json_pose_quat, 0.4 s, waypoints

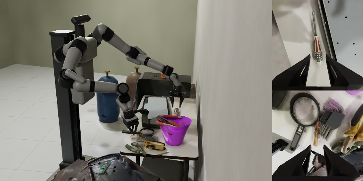R 428 -263 50, 18 7 -98, 65 -75 7, 36. L 579 156 54, 3 -28 -96, -100 1 -4, 45. Camera 939 -1664 833, -31 89 -34, 94 33 0
{"right": {"position": [0.428, -0.263, 0.050], "rotation": [0.001, -0.931, -0.351, -0.099], "gripper": 0.036}, "left": {"position": [0.579, 0.156, 0.054], "rotation": [0.087, 0.696, -0.704, 0.113], "gripper": 0.045}}

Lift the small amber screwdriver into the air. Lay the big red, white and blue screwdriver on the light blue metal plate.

{"right": {"position": [0.429, -0.262, 0.039], "rotation": [0.012, -0.938, -0.334, -0.094], "gripper": 0.037}, "left": {"position": [0.578, 0.155, 0.041], "rotation": [0.093, 0.710, -0.688, 0.118], "gripper": 0.046}}
